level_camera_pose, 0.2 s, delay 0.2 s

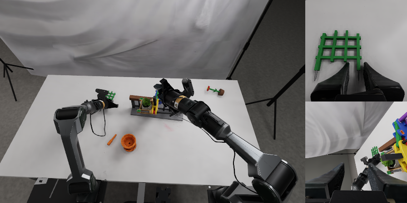R 25 556 444, -56 38 74, 33 92 -22, 42. L -277 896 625, 18 72 67, 97 -3 -24, 25. Camera 910, 0 82 57, 100 0 0
R506639361444538574533592478042 L431724406518572567597497476025

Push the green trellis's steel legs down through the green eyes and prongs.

R506639361444538574533592478041 L431724408517571568597500476000
